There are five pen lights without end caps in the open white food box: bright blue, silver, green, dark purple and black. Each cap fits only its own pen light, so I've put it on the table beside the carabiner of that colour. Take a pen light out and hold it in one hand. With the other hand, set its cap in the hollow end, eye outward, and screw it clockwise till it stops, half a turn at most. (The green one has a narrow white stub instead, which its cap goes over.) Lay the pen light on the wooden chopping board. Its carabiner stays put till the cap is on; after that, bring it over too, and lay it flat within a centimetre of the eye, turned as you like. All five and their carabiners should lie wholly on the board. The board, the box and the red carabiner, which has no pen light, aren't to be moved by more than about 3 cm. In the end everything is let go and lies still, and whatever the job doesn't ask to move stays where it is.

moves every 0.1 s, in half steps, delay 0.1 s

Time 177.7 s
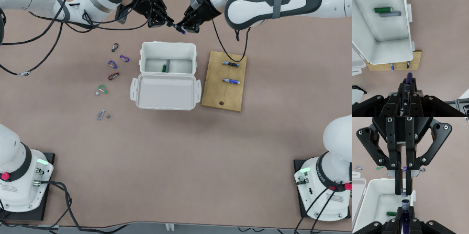C566 R501728444430571501501500600013e637645381 L496722443570571498511491599012e387622360

R498496504 L533530501533534498490
R500496506 L533528501564568497490
R502498509 L531526502592594496490
R501496507 L531526502602608495490
R498496507 L531526502608614495490
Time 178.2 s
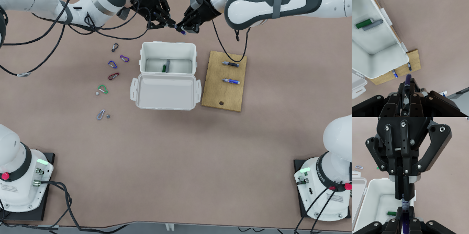C566 R501728444430571501501501600013e637645381 L498723443569572500545457578012e387623361

R497494505 L531526499611616495490
R496494504 L531526499611618495490
R494492502 L531526499611618495490
R493490501 L531526496611618495490
R493490501 L530524498611618495490
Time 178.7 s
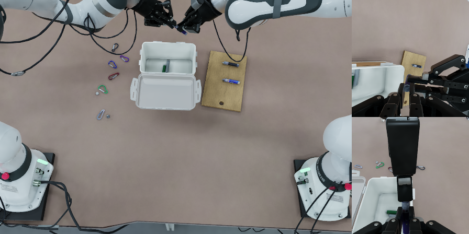C566 R501729444430572501502501600013e638646381 L498724443569573500572432488012e385624364

R493490501 L530524498611618495490
R492490499 L531524496609618494490
R490490501 L530524495609618494490
R489488499 L532524493609618494490
R487488498 L532524493608616492490
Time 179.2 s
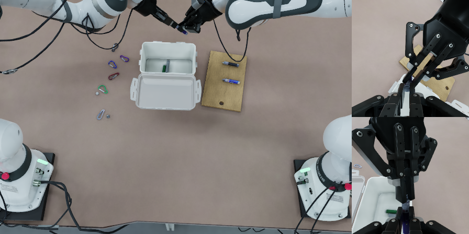C566 R502729445430572501502501600013e638646381 L499725444568573500529472408012e382626368

R487486498 L533524492608616492490
R486486496 L532524491608616492490
R486484496 L500500500500500500490
R485484495 L500500500500500500490
R485482495 L500500500484484500490
